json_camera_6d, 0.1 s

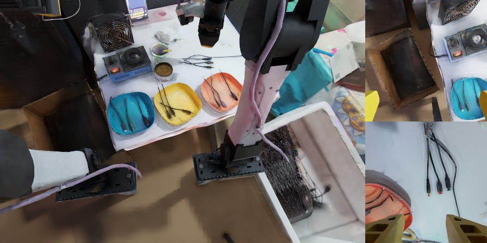R 79 -263 582, -7 41 91, 17 -89 42, 39. L -298 -204 333, -14 -8 99, 99 -9 13, 94. Camera 552, 7 -40 -91
{"right": {"position": [0.079, -0.263, 0.582], "rotation": [-0.982, -0.187, 0.009, 0.173, -0.891, 0.419], "gripper": 0.039}, "left": {"position": [-0.298, -0.204, 0.333], "rotation": [-0.083, -0.992, -0.092, 0.987, -0.094, 0.128], "gripper": 0.094}}

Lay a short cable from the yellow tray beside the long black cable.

{"done": true}
